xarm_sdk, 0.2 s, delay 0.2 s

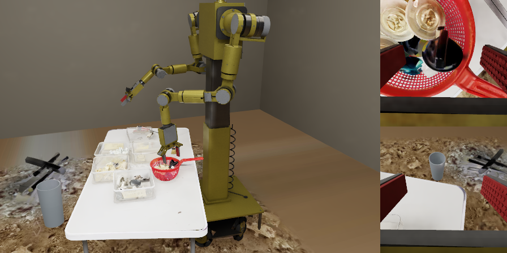R 560 -438 228, 73 -4 -69, -1 -100 5, 83. L 349 274 95, -12 -5 -99, -88 -45 13, 83. Base. Camera 669 1882 884, -24 -91 -34, -97 25 0
right.set_servo_cartesian([559.6, -438.3, 227.9, 176.0, -46.6, 2.4])
right.set_gripper_position(850)
left.set_servo_cartesian([348.8, 274.2, 94.7, 172.5, 0.5, -63.1])
left.set_gripper_position(850)
base.move(0.0, 0.0, 0.0)

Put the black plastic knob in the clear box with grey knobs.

left.set_servo_cartesian([350.3, 273.6, 95.5, 172.6, 0.3, -63.2])
left.set_gripper_position(144)
base.move(-0.2, 0.1, 0.0)
